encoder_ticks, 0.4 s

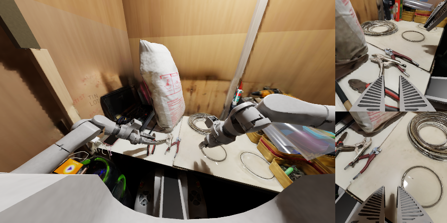R joints -41 -88 -51 -147 137 -40 -63, 148 -194 120, 40 12 -91, 28 -96 0, 31. L joints 84 51 5 -115 -18 36 -61, 224 120 88, 28 -72 -63, -93 -36 0, 36. Base. Camera -238 24 587, 87 0 -50, 0 -100 0
1584,1051,1473,370,3611,1593,1327,31,3009,2624,2106,744,1847,2453,1355,36,0,0,2048

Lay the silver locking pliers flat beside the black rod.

1584,1051,1473,371,3612,1593,1327,32,3009,2624,2106,744,1847,2453,1354,38,20,-4,2058
